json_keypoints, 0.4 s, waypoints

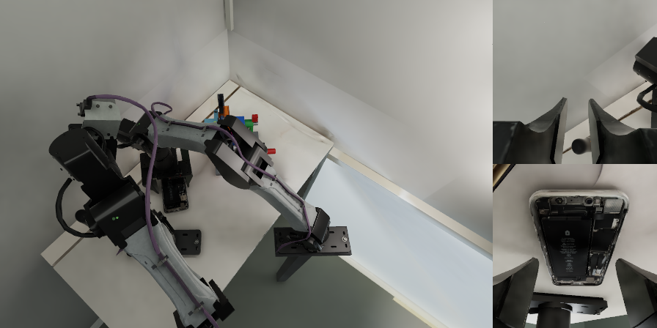R 169 200 23, 0 0 -100, 21 -98 0, 86. L 130 317 307, 79 53 -30, 34 -79 -51, 23. Camera -192 -8 837, 47 -2 -88, -2 -100 1
{"right": {"points": [168.9, 199.5, 142.5, 158.3, 251.5, 22.5, 180.2, 147.7, 22.5]}, "left": {"points": [34.6, 253.6, 343.2, 137.3, 299.9, 296.4, 122.6, 334.4, 318.4]}}

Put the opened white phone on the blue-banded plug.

{"right": {"points": [169.1, 199.4, 136.0, 158.8, 251.4, 15.8, 180.9, 146.7, 16.2]}, "left": {"points": [34.6, 253.7, 343.2, 137.3, 299.8, 296.4, 122.5, 334.5, 318.4]}}
